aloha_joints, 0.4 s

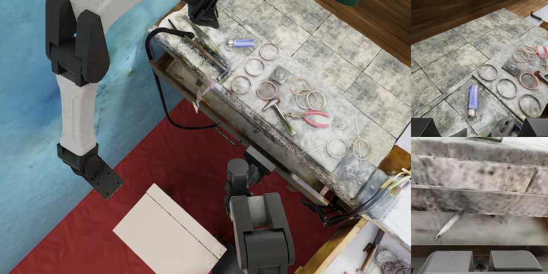R joints 48 146 56 56 45 20, 379 -50 -133, 92 -4 -40, 0 -100 9, 0. L joints 13 129 111 -39 48 39, 535 319 109, 53 -64 -56, -70 -70 13, 34. Camera 149 -7 755, 18 17 -97, 68 -74 -1
[0.226, 2.248, 1.937, -0.675, 0.840, 0.682, 0.46, 0.832, 2.548, 0.975, 0.970, 0.785, 0.348, 0.00]

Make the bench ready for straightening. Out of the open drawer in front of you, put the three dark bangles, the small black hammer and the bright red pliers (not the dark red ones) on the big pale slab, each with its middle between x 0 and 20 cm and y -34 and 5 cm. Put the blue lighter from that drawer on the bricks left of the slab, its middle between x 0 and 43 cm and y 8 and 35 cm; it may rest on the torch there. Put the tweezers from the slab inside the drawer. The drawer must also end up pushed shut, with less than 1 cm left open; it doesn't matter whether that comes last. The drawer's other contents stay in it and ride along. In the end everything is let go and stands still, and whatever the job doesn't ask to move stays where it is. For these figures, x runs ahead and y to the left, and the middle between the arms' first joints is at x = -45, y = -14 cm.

[0.226, 2.248, 1.937, -0.675, 0.840, 0.682, 0.46, 0.762, 2.578, 1.081, 0.992, 0.700, 0.324, 0.00]
